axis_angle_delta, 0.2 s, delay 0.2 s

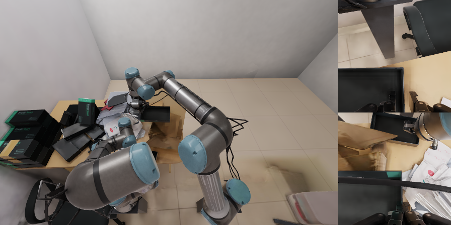R 472 234 282, -1 0 -100, 0 100 0, 3. L 271 320 40, -23 4 -97, 19 98 0, 24. Camera -120 53 987, 64 -1 -77, -1 -100 1

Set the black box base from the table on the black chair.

right gripper: 0.0
left position: 0.0 0.1 -0.1; gripper: 0.0
